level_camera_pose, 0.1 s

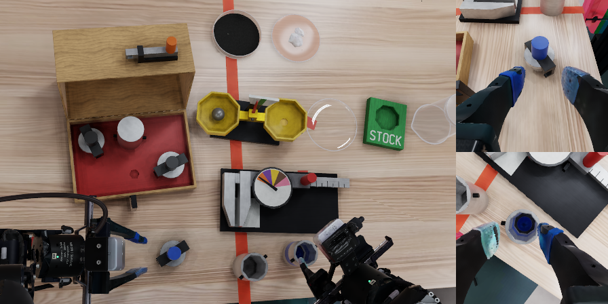R 290 784 17, -31 87 39, 78 0 62, 34. L 40 821 14, 90 43 2, 3 -1 -100, 35. Camera 873, 20 96 21, 98 -20 0
R573696254469587539578500562034 L510705254590543502503499400035

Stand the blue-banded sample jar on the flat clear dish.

R574691252465583544578500562052 L510705254590543502503499400036
